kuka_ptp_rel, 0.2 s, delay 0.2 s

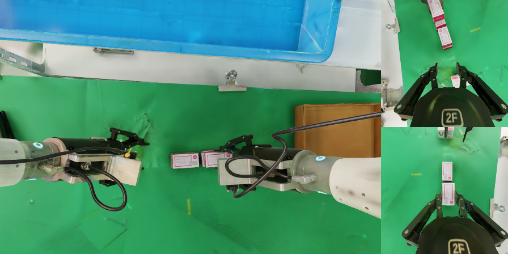R joints 104 -49 -88 71 -75 -65 20, 378 -137 63, -2 42 -91, 100 4 0, 35. L joints -117 68 139 -47 15 56 23, 392 54 48, -10 -52 -85, -97 23 -3, 55. Camera 467 -11 679, -1 -9 -100, -2 -100 9

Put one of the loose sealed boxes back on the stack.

R: PTP_REL {A1 0.15, A2 -2.29, A3 -0.81, A4 2.00, A5 -1.88, A6 1.55, A7 4.59}
R: GRIP(25.7)
L: PTP_REL {A1 0.71, A2 2.24, A3 0.31, A4 8.97, A5 1.66, A6 7.18, A7 4.90}
L: GRIP(55.9)
